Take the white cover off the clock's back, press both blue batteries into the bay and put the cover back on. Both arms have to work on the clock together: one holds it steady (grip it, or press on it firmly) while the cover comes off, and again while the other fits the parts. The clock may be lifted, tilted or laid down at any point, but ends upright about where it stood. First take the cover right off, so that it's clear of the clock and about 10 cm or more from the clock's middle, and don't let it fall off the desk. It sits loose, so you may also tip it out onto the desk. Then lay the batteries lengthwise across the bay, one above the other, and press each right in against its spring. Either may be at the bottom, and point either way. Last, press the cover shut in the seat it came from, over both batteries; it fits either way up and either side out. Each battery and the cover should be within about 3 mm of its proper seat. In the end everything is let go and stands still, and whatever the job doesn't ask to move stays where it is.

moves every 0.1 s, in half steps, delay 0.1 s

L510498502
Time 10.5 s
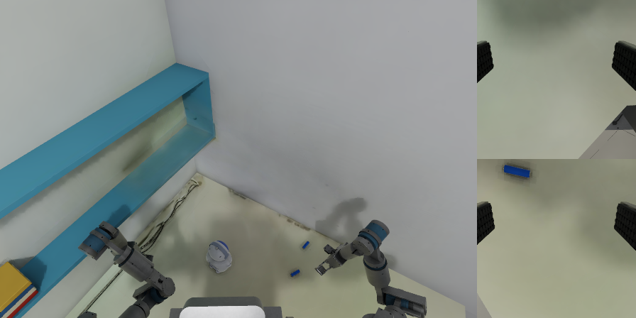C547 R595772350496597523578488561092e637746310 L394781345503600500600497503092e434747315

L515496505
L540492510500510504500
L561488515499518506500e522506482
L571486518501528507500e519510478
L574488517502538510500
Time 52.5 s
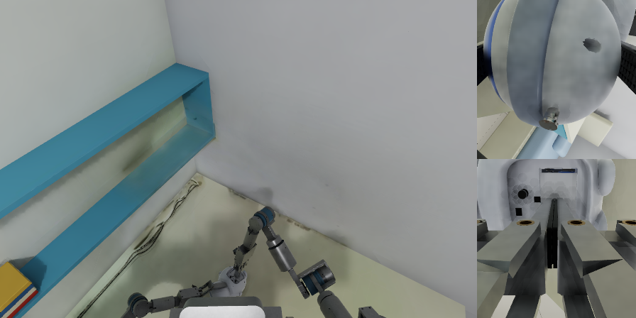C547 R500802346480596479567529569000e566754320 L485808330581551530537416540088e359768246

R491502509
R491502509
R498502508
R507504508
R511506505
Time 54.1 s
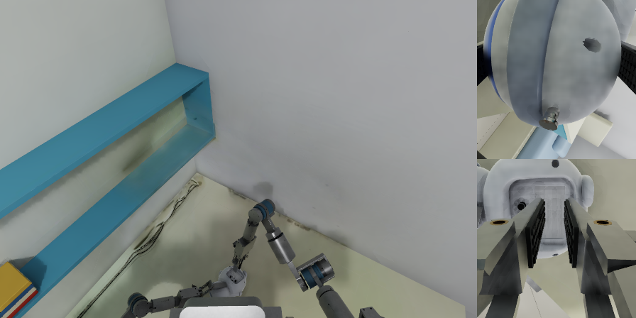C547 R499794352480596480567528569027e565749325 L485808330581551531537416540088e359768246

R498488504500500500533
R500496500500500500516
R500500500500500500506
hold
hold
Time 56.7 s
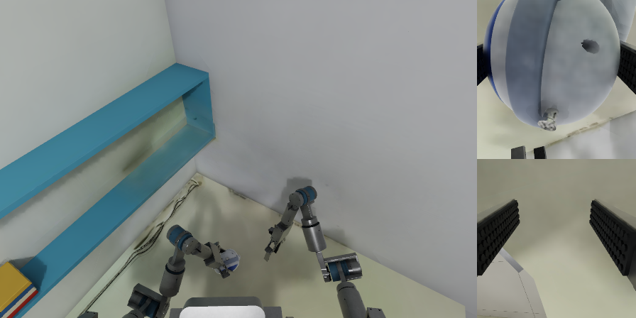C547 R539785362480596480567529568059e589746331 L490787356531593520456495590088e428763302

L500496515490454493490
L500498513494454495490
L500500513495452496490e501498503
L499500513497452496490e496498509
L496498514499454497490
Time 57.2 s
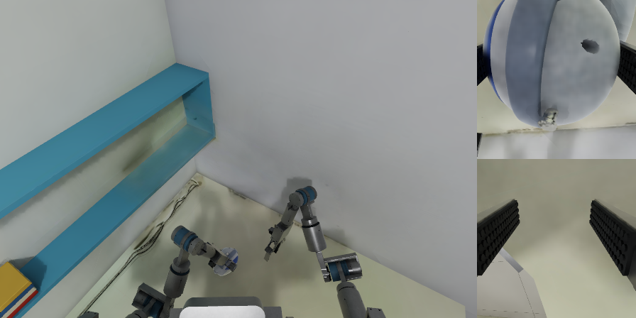C547 R539785362480596480567529568059e589746331 L489787359525593527420504559088e432761301

L494498513501452498490
L495500511500452500490
L495500511498454499490e507490514
L496498509499454497490e499488522
L492498512501454498490
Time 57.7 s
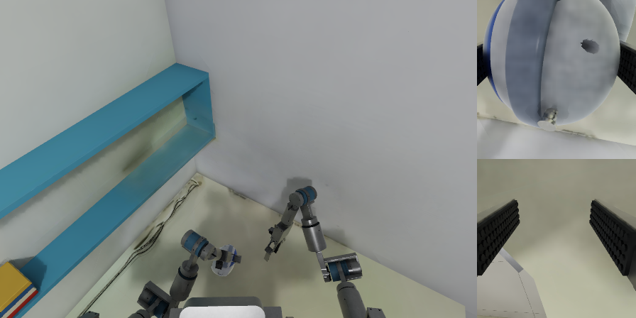C547 R539785362480596480567529568059e589746331 L488786363511593535401506516088e437759301

L490500511501452498490
L491498509501452498490
L492498507501452498490e511480523
L490498507501452498490e503476532
L489496510502454501490
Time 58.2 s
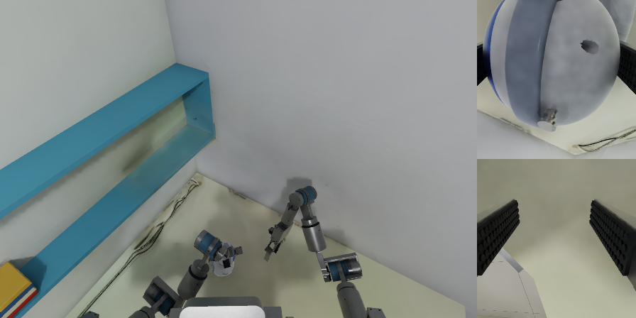C547 R539785362480596480567529569059e589746331 L486786365496593537405508469088e441755304

L486498511503452499490
L489498510502454496490
L485498513504454497490e494470541
L482498514504454497490
L478506518508462493490
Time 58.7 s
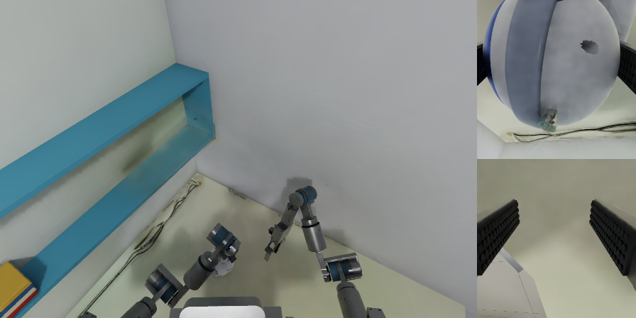C547 R539785362480596480567529569059e589746331 L482786368481592534430512429088e440750310

L474516523513468491490
L478520518514484489490e458526505
L482518514513498491490e444530507
L488520507507500494490
L495522502
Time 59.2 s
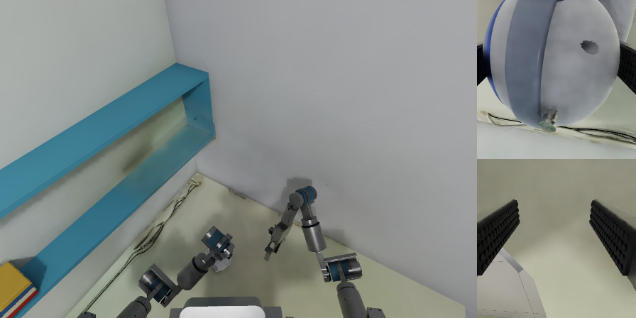C547 R539785362480596479567529569059e589746331 L476791372484590541443525422088e433754312

L500516500
L500510500503500499490e482500511
L500506500e483498512
hold
hold
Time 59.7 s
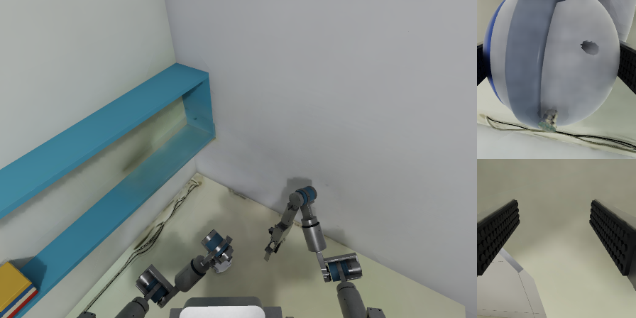C547 R539785362480596479567529569059e589746331 L477793372485590542443527422088e431755311

hold
L500500500500500500514
L500500500500500500506
L500500500500500500506
hold
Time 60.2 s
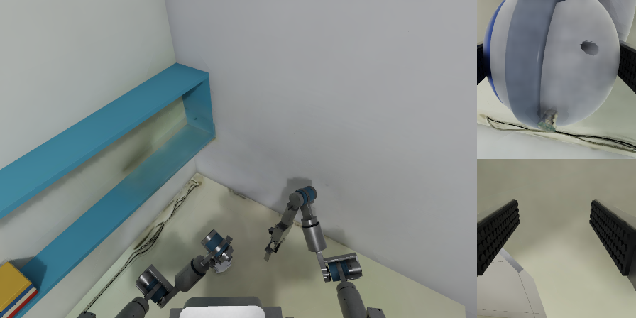C547 R539785362480596479567529569059e589746331 L477793372485590542443527422091e431755312

hold
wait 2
L501494498
L503486495
L506474487
L508464482e508478521
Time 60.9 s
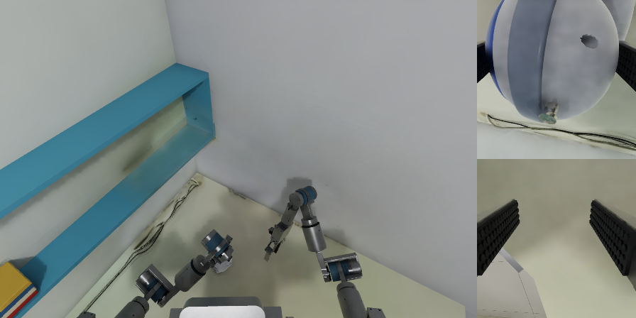C547 R539785362480596479567529569059e589746331 L477790370485589542443527422091e433753313

L511452476e511470527
L513444473
L520436461
L526430448500504500500
L518452442500518500500
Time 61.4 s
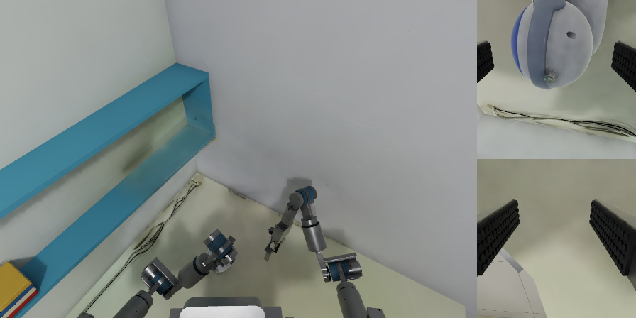C547 R539785362480596479567529569059e589746331 L481775361485589542442527423091e436748316

L510476441500530500500e489498510
L492502428500532500500e470518504
L479516417500534500500
L472520423499526502500
L468520432499518502500
